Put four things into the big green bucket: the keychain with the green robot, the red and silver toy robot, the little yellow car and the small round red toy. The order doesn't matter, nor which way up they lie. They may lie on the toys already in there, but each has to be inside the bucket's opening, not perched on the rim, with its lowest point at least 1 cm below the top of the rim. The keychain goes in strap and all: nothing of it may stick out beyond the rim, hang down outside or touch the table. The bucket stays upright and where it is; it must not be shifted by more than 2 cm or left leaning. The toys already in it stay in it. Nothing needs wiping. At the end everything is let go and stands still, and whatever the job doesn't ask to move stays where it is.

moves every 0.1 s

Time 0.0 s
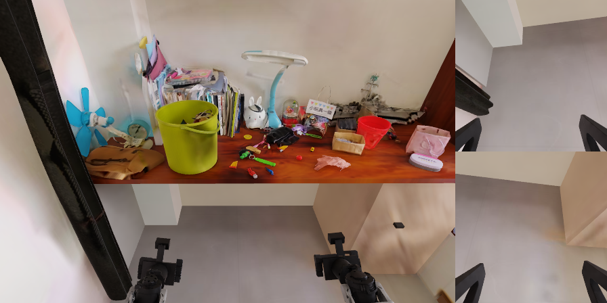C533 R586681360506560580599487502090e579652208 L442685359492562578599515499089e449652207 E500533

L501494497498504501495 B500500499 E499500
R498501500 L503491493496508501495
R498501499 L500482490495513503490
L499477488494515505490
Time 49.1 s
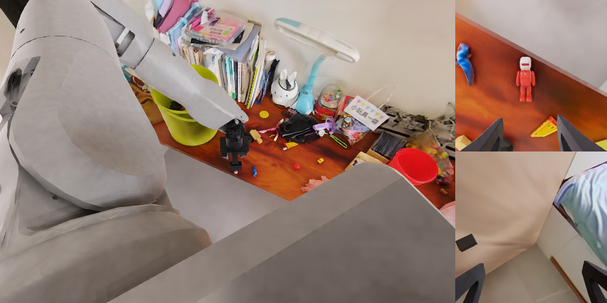C559 R660744229574560531547487413090e537649180 L505696358500600500400500497049e427565367 E563559

L502513495
L501511497500501500500
L499510498501502500500
L499508496
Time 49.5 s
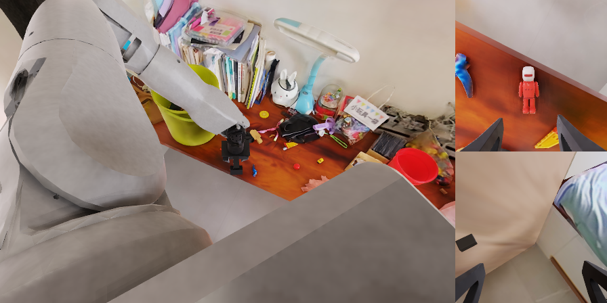C559 R660744229574560531547487413090e537649180 L506700357500600500400500499049e429569367 E563559

L500507496
L500507497
L500508498
L500505498
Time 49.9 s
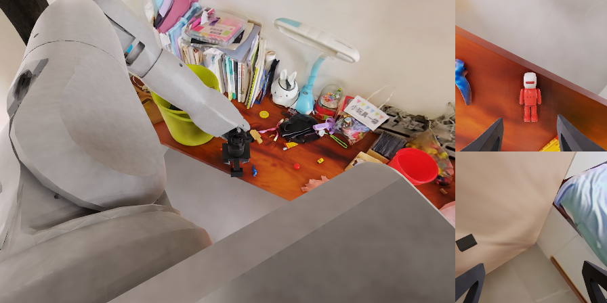C559 R660744229574560531547487413090e537649180 L506703357500600500400500499049e430571367 E563559

L499502498
hold
hold
hold
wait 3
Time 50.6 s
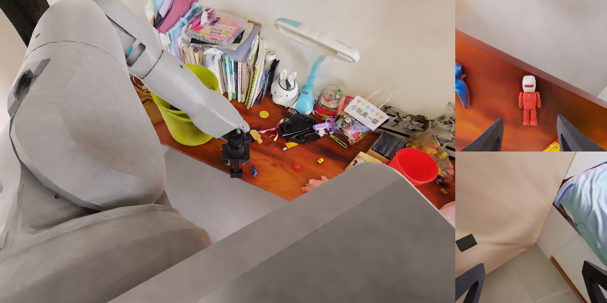C559 R660744229574560531547487413090e537649180 L506704356500600500400500499049e431571367 E563559

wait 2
L500505500
L499510499
L499514498
L499513497
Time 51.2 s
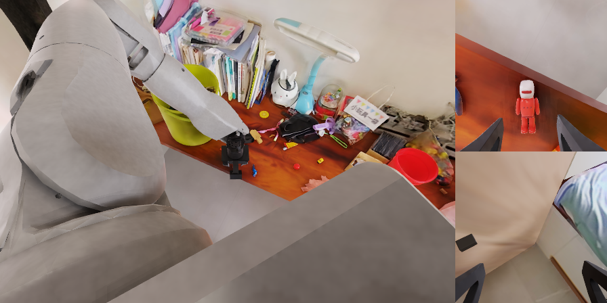C559 R660744229574560531547487413090e537649180 L505708356500600500400500499049e432573367 E563559

L501508498
L501506500
L501505501
L500506501
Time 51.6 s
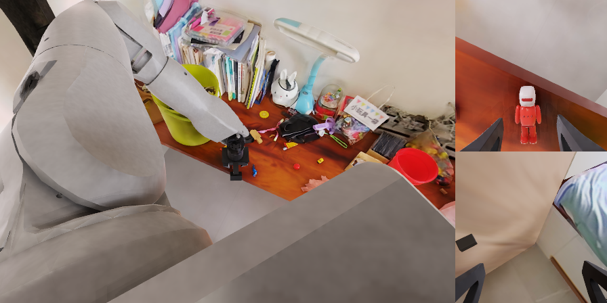C559 R660744229574560531547487413090e537649180 L506710357501600501400501499049e433575366 E563559

L499507500
L500507500
L500505500
L501502499
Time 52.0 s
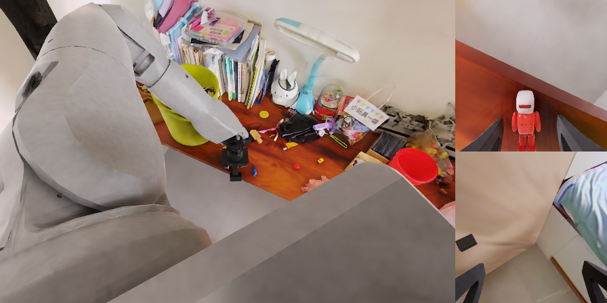C559 R660744229574560531547487413090e537649180 L505713357500600501400500499049e434577366 E563559

hold
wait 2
L500499499500500500495
L500499499500500500495
L500499499500500500490
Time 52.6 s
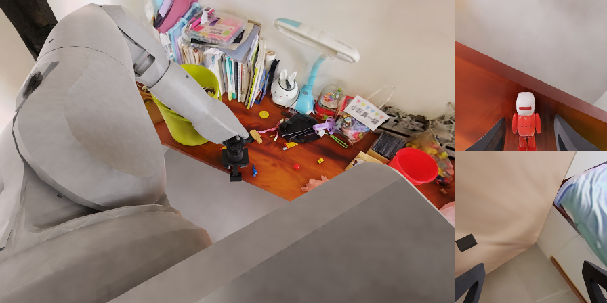C559 R660744229574560531547487413090e537649180 L505713357500600501400500499042e434577366 E563559

L500499499500500500490
L500499500500500500490
L500499500500500500490
L500498500500500500490
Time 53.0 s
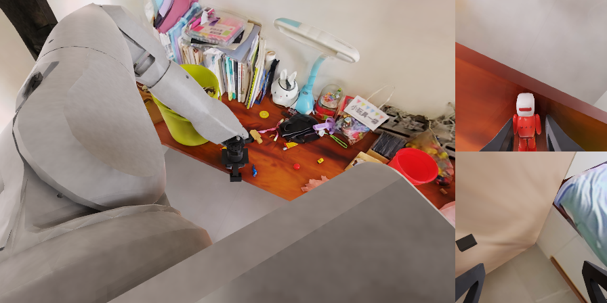C559 R660744229574560531547487413090e537649180 L505713357500600501400500499026e434577366 E563559

L500498500500500500490
L500498501500500500490
L500499501500500500490
L500498500500500500495
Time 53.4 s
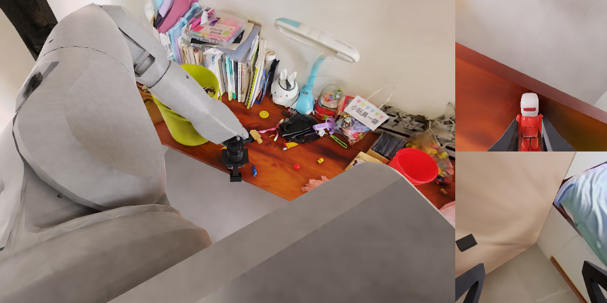C559 R660744229574560531547487413090e537649180 L505713357500600501400500499020e434577366 E563559

L500498500500500500495
L499492504500500500495
L498487508500500500505
L499479507
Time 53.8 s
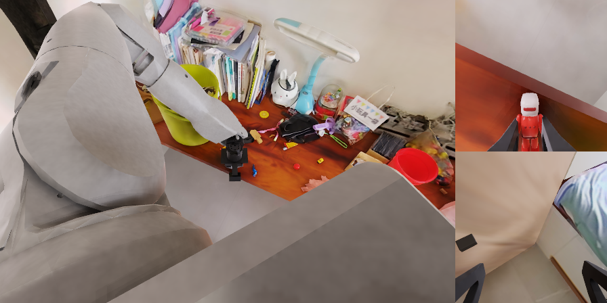C559 R660744229574560531547487413090e537649180 L504712357500600500400500499020e433575366 E563559

L497473507
L501473500
L506476495
L504485495
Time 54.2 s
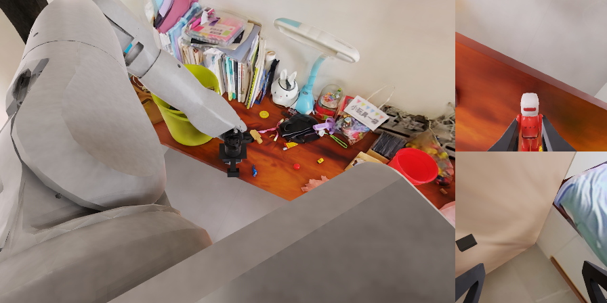C559 R660744229574560531547487413090e537649180 L503704357499600500400499500020e430570367 E563559

L502493498
L502497501
L502497501
L501497502
L501497502
L502498501
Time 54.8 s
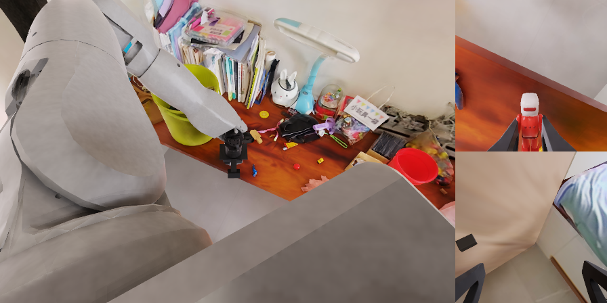C559 R660744229574560531547487413090e537649180 L504703355500600500400500500020e429570367 E563559

L501498501
L501498501
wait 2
L499484501500499500500
L497470502499498500500
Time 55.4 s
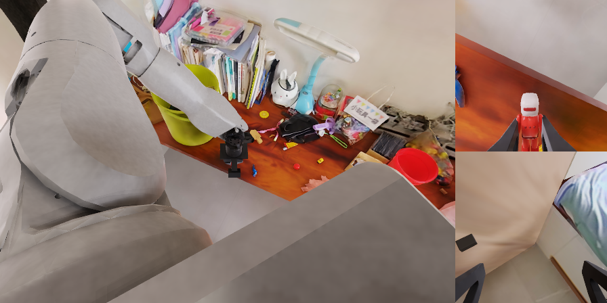C559 R660744229574560531547487413090e537649180 L504700355499600499400499499020e428568367 E563559

L496452506498496499500
L495442510498495499500
L493438511498496499500
L493438509498496499500
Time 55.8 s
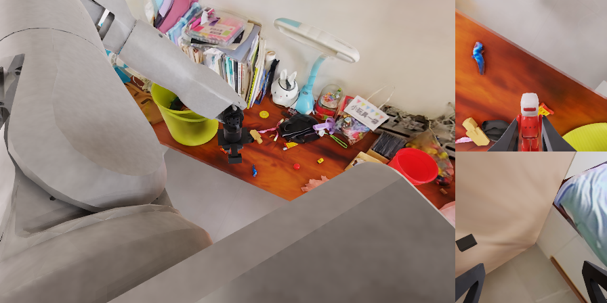C559 R660744229574560531547487413090e537649180 L503679358500600496400500492020e420554365 E563559

L492439508498496500500
L492438508498496500500
L489440513498495499500
L484442518497495498500
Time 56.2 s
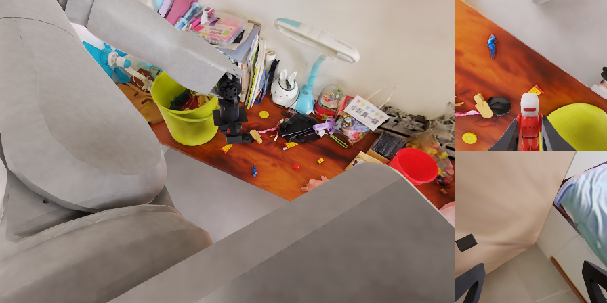C559 R660744229574560531547487413090e537649180 L500656360502600491401501486020e411539360 E563559

L474451528497494499500
L467458536498494500500
L466473536499495500500
L469485532499496500500e483485484
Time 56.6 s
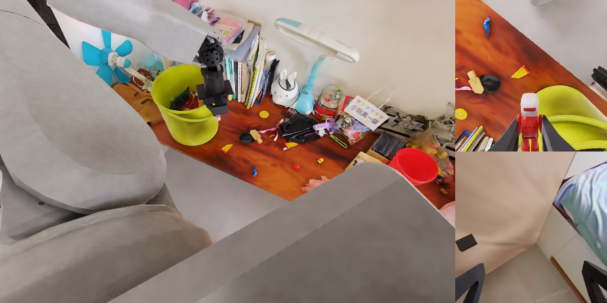C559 R660744229574560531547487413090e537649180 L489643372503599488402500480020e402527353 E563559

L472491529498496500500e487491487
L485494517498497499500
L485495519
L478497523499498500500
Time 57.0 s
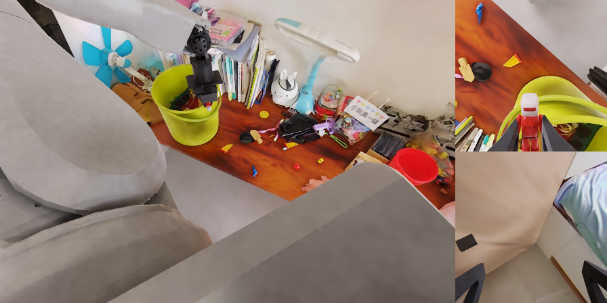C559 R660744229574560531547487413090e537649180 L482641380504599485403500477020e398526350 E563559

L474498527498497500500
L479499522499497500500
L480499520499497500500
L478499521498498499500
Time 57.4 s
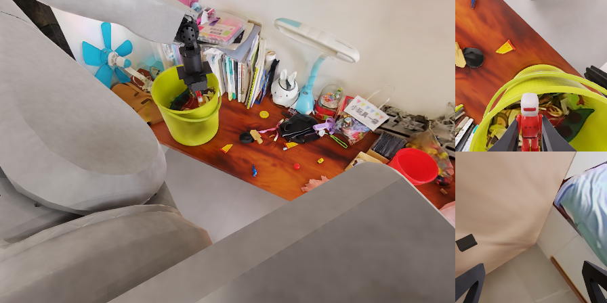C559 R660744229574560531547487413090e537649180 L474641389505598483404500473020e397524348 E563559

L474500525498497499500
L480500520
L481499519499498500500
L478500521498498500500
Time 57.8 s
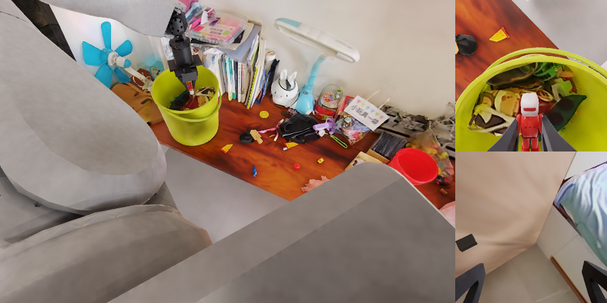C559 R660744229574560531547487413090e537649180 L466640398506598482405501470020e397524348 E563559

L473502527498497500500
L480501520
L485511515499498500500
L485520514498499499500
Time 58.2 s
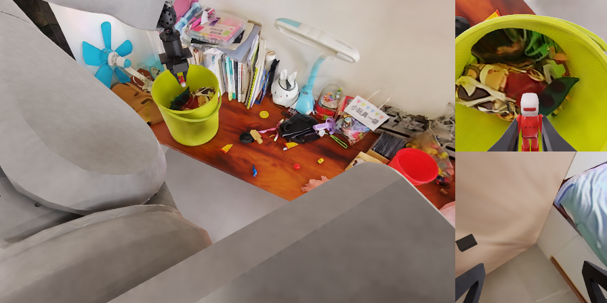C559 R660744229574560531547487413090e537649180 L458642407508598481406501467020e397525349 E563559

L482527517497498499500
L485532513
L493535506
L498539501
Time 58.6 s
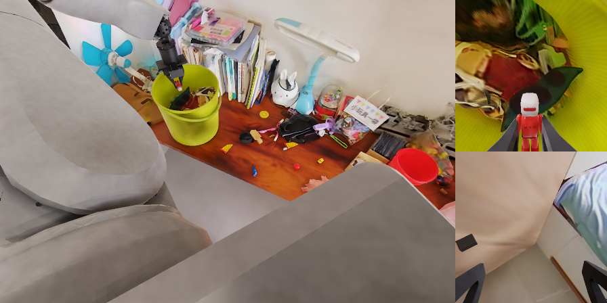C559 R660744229574560531547487413090e538649180 L453654412509598480407501464020e401531353 E563559

L501527497
L501525497
L501525499
L498525501
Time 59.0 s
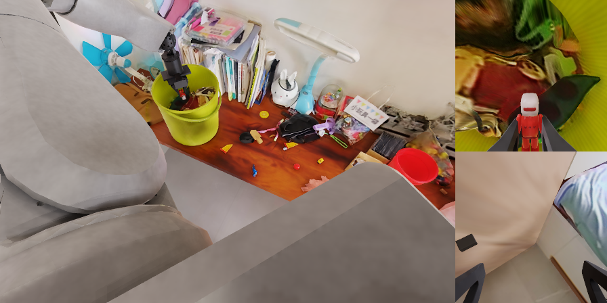C559 R660744229574560531547487413090e538649180 L454664412509598480407501465020e405536356 E563559

L497523497
L501517497
L500513498e510502507
L499511499e509500506
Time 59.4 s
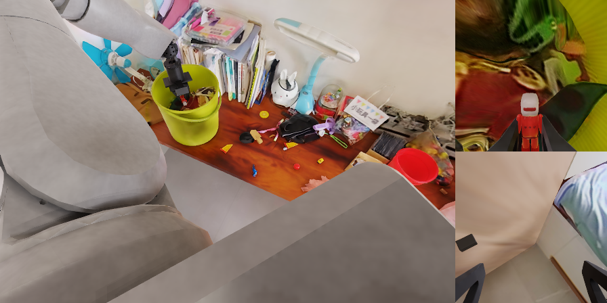C559 R660744229574560531547487413090e538649180 L455670411509597479406501465020e408540359 E563559

L495512498
L492513496
L495511496
L500508499
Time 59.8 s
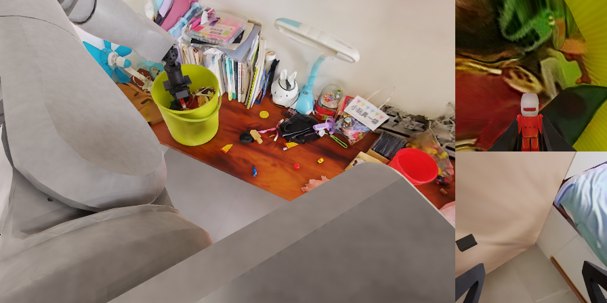C559 R660744229574560531547487413090e538649180 L453674411508597479406500465020e410541360 E563559

L500507499
L499505499500501501519
L498502499500501501519
L498501499500500500514
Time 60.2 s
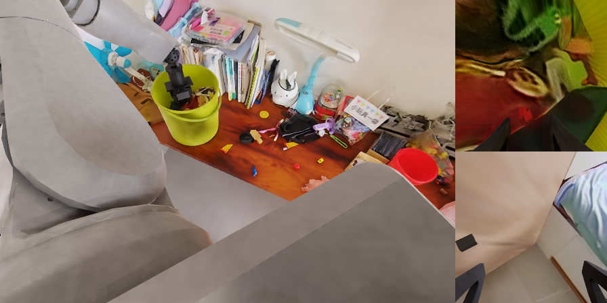C559 R660744229574560531547487413090e538649180 L454676411508597479406501466036e410542360 E563559

L497501499
L498500499
L498500499
L498500499
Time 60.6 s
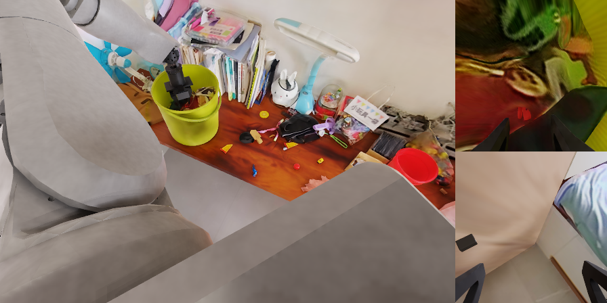C559 R660744229574560531547487413090e538649180 L454676411508597479406501465037e410542360 E563559

hold
hold
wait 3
L499484502
L498470505
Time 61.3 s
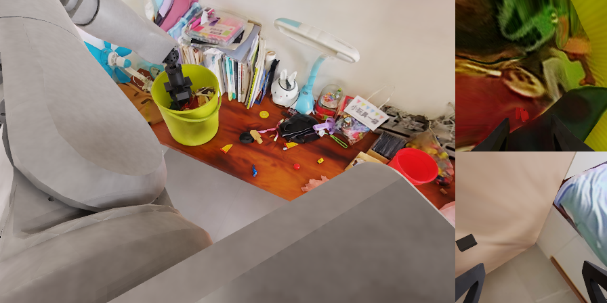C559 R660744229574560531547487413090e538649180 L453675411507597478406500466037e410541360 E563559

L496452509
L496441513
L499436512
L502436509
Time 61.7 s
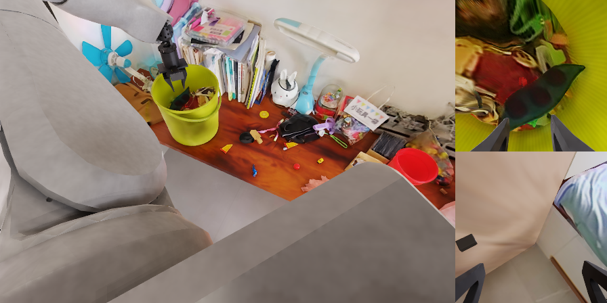C559 R660744229574560531547487413090e538649180 L451654414507597479406499465037e404531355 E563559

L518449496502500500513
L535461485502500500513
L541480478501500500508
L540493477
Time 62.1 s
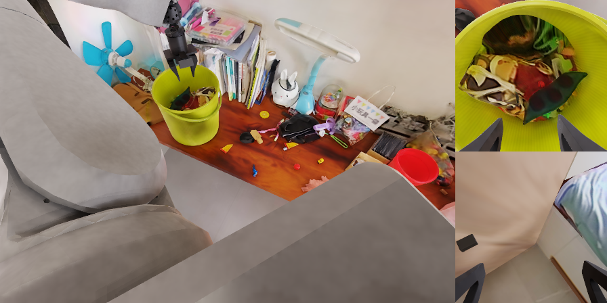C559 R660744229574560531547487413090e537649180 L464641410507598481406500465049e402525352 E563559

L534498479501500500500
L522499486
L523497487
L529496485501500500500
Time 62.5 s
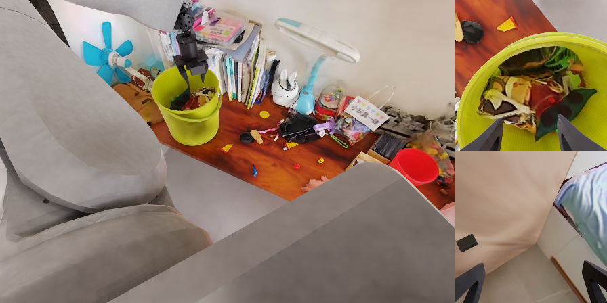C559 R660744229574560531547487413090e537649180 L472641404506598483407499464049e403526353 E563559

L536497482
L527499484
L525501485500501500500
L529501484
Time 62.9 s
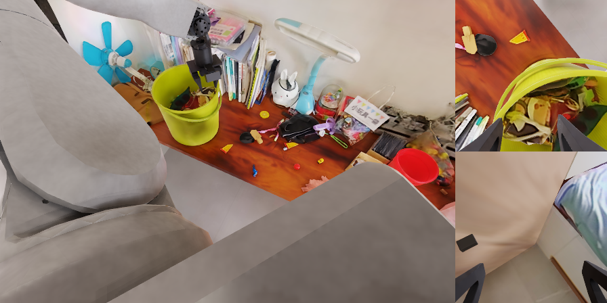C559 R660744229574560531547487413090e537649180 L483642398506598483407499464049e405529355 E563559

L534502481501500501500
L527500487
L526505484
L528506485501500500500
